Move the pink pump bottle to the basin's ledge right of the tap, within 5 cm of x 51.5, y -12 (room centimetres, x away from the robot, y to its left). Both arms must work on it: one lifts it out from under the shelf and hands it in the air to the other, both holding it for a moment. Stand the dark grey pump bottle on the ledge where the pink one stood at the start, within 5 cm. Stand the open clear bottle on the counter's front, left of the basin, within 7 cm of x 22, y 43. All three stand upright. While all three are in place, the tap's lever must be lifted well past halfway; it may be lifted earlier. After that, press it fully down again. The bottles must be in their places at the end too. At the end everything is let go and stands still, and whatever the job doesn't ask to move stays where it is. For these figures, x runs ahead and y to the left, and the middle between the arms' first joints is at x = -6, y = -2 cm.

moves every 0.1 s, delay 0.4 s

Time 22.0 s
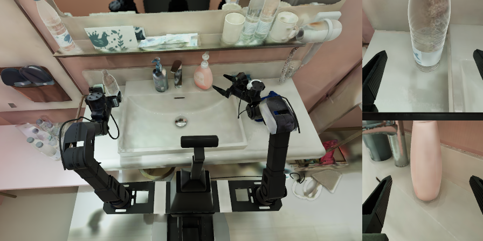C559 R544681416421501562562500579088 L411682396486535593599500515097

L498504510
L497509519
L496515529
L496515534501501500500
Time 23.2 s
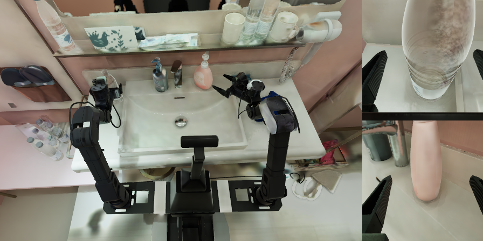C559 R544681416421501562562500579088 L407689416486533593599500515097

L501499500500500500460
L500499500500500500460
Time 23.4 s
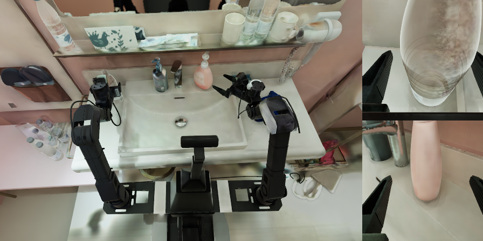C559 R544681416421501562562500579088 L407690417486533593599500515065

L501499500500501500460
L501492500
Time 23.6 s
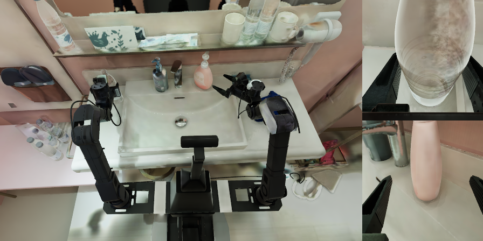C559 R544681416421501562562500579088 L407690417486533593599500515061

L500484500
L500482500
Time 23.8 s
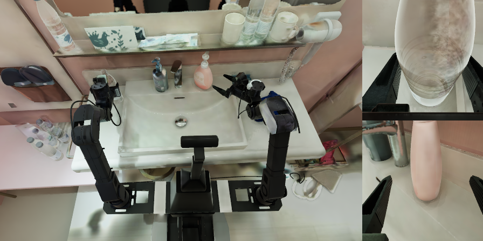C559 R544681416421501562562500579088 L407690417486533593599500515061

L500479501
L500480502504500501490
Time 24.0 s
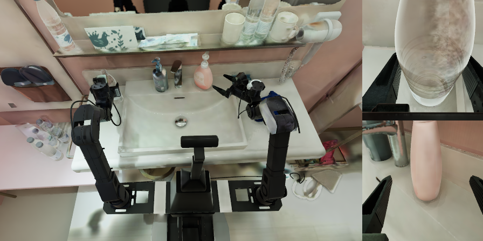C559 R544681416421501562562500579088 L407690417486534593599500515061

L500483502504500501490
L500488501503500501490
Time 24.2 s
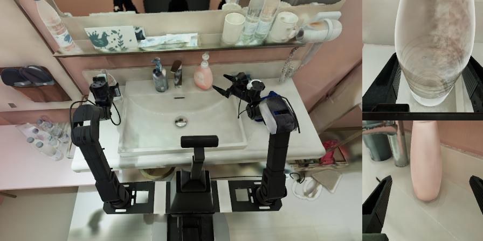C559 R544681416421501562562500579088 L407689416486538592599500515061

L500489501503500501490
L500488502504500500490
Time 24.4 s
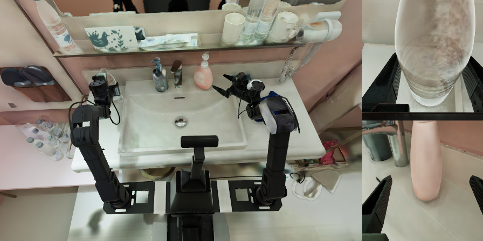C559 R544681416421501562562500579088 L407687417486537592599500515061

L500488502504500500490
L500489501503500501490
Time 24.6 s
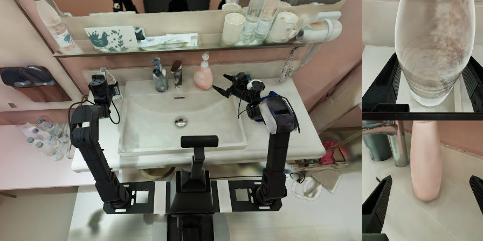C559 R544681416421501562562500579088 L407687417486538592599500515061

L500493501
L500497501
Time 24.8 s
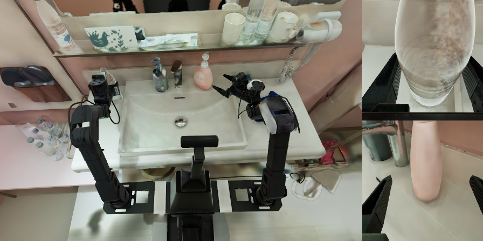C559 R544681416421501562562500579088 L407687417486537592599500515061

hold
hold
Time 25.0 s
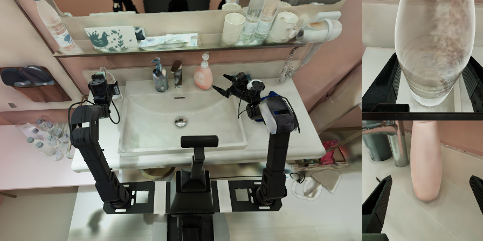C559 R544681416421501562562500579088 L407685417486536592599500515061

hold
R493496496499502500492 L495501483500497500490
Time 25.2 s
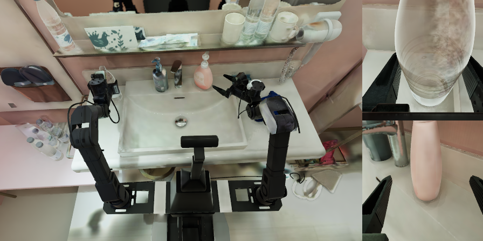C559 R544681416421501562562500579088 L407684417486535593599500515061

R485491493498504499492 L491501467500495500490
R472481486498505498480 L487502449500493499490
R464473482499506497483 L484502441500491499490
R455467478499507497472 L484503437499490500490
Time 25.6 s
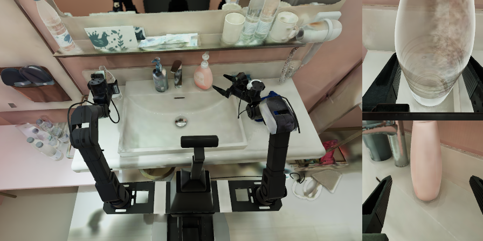C559 R545681417423501564564501577085 L407684416485534593599500516061

R450465477498508497480 L485503437499491500490
R444468478498507496471 L485503437500491499490
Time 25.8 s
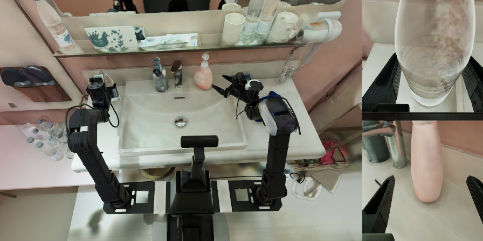C559 R541680415426504567568502574074 L405684407481534592598500520061

R442472480498507497480 L483504436500491499490
R441483485497507497475 L484504437499491500490
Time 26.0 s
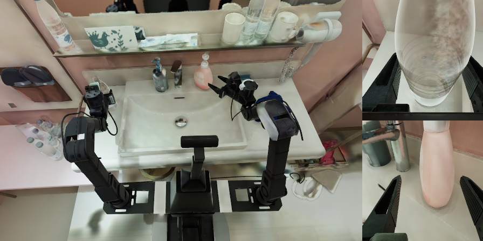C559 R534676412432508573573502568057 L402684395475534591596500526061

R440492489496507497484 L484504437499491500490
R448501493496505498486 L489509451499493499490
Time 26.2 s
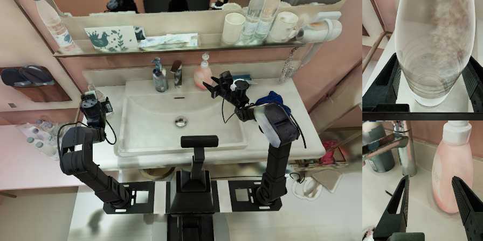C559 R525671409438512577578502563039 L400684383470534589595500532061

R455507495496504498493 L492516463499494499490
R470508498496503498500 L497520480
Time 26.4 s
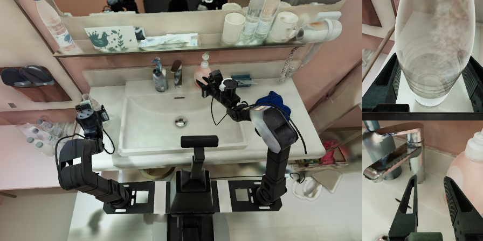C559 R515666406444515581582501557022 L397685370464534587592500538061

R479507499497501499500 L499519490
R490504500 L501513497
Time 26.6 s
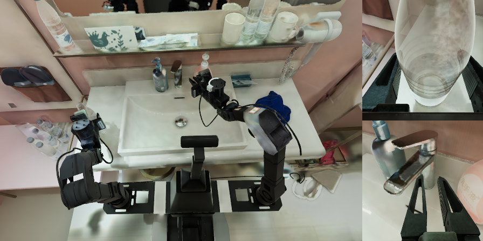C559 R505664404448517584585501553011 L394685360459533585590499543061

R496503501 L501509498
R499502501 L501507498498500499535
